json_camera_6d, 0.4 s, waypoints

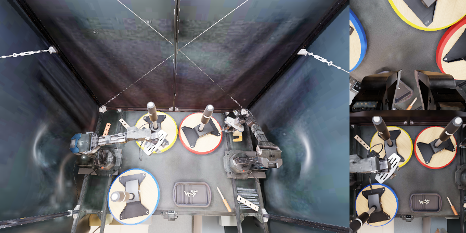R 365 98 1210, -48 42 77, -84 -48 -26, 17. L -78 192 978, 21 47 86, 63 -73 25, 19. Camera 1240, 2 -43 -90
{"right": {"position": [0.365, 0.098, 1.210], "rotation": [-0.262, 0.771, -0.581, -0.838, -0.480, -0.259], "gripper": 0.017}, "left": {"position": [-0.078, 0.192, 0.978], "rotation": [-0.746, -0.487, 0.453, 0.631, -0.735, 0.249], "gripper": 0.019}}

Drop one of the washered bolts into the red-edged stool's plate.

{"right": {"position": [0.363, 0.088, 1.221], "rotation": [-0.505, 0.616, -0.604, -0.780, -0.625, 0.015], "gripper": 0.019}, "left": {"position": [-0.078, 0.192, 0.978], "rotation": [-0.747, -0.486, 0.453, 0.630, -0.735, 0.251], "gripper": 0.019}}
